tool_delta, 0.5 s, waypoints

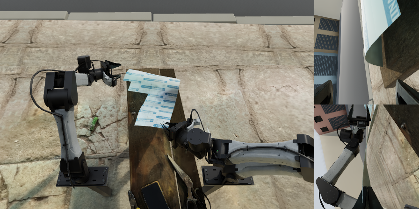R 26 692 340, -70 23 68, 1 95 -31, 1. L -211 798 717, 84 27 46, -12 93 -34, 66. Camera 873, 0 85 53, 100 0 0

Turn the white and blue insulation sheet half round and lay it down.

R500500500500500500499 L508500542501498500500
